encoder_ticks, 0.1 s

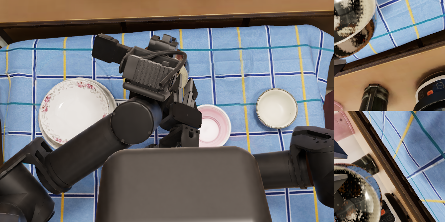R joints -34 -20 107 -87 129 60 89, 378 -30 141, 95 -9 -30, 23 84 48, 24. L joints -20 16 -55 -110 101 -38 76, 448 3 191, 54 -19 -82, 77 -27 58, 17. Camera 102 12 1084, 22 0 -98, -1 -100 0
1657,1822,3266,1057,3521,2733,3055,24,1824,2225,1421,798,3195,1615,2916,17

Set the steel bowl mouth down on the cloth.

1659,1822,3267,1058,3523,2733,3056,25,1824,2226,1421,795,3195,1615,2917,0
